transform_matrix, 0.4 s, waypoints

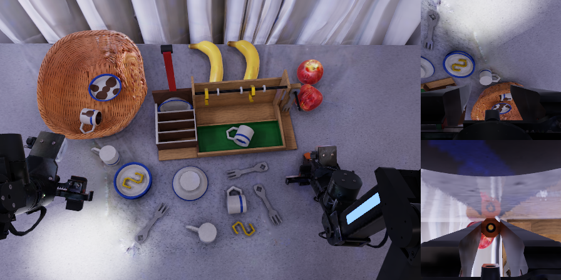R 421 -288 12, 86 0 -51, 1 100 0, 24. L 341 289 200, 35 -2 -94, 22 97 7, 62. Camera 156 18 804, 40 -5 -92, -9 -100 1
right matrix: -0.513 0.007 0.858 0.421 0.007 1.000 -0.004 -0.288 -0.858 0.004 -0.514 0.012; gripper: 0.024
left matrix: -0.909 0.224 0.351 0.341 0.233 0.972 -0.016 0.289 -0.345 0.067 -0.936 0.200; gripper: 0.062

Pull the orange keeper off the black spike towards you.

right matrix: -0.498 0.000 0.867 0.421 0.005 1.000 0.004 -0.286 -0.867 0.006 -0.498 0.012; gripper: 0.000
left matrix: -0.909 0.223 0.352 0.341 0.232 0.973 -0.016 0.289 -0.346 0.067 -0.936 0.200
